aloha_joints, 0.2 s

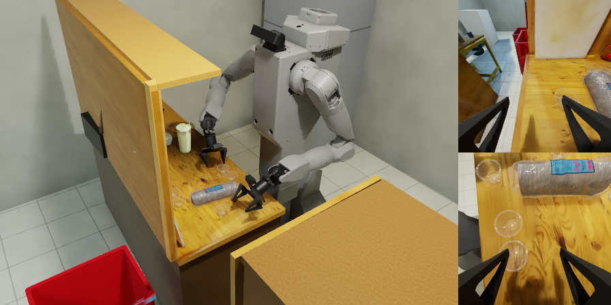R joints -1 -54 37 125 -4 -44 44, 352 -108 73, 12 53 -84, 98 -20 1, 89. L joints -31 4 3 -125 4 26 1, 442 248 104, 92 -1 -38, -1 -100 0, 90. Camera 1227 1330 1292, -46 -69 -56, -83 56 0
[-0.547, 0.064, 0.050, -2.177, 0.074, 0.457, 0.021, 1.00, -0.019, -0.940, 0.638, 2.173, -0.075, -0.774, 0.775, 0.98]

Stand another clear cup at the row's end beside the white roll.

[-0.547, 0.064, 0.050, -2.177, 0.074, 0.457, 0.021, 0.99, 0.012, -0.965, 0.634, 2.200, -0.076, -0.771, 0.769, 1.00]
